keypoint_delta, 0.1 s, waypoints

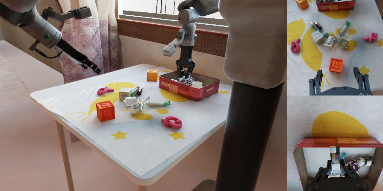R 185 294 910, 0 100 0, -71 -1 71, 20. L -171 185 654, 53 71 47, 66 -1 -75, 72. Camera 384, 0 40 92, 100 0 0

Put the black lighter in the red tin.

R508500501493500506506501491 L500500500500500500500499500
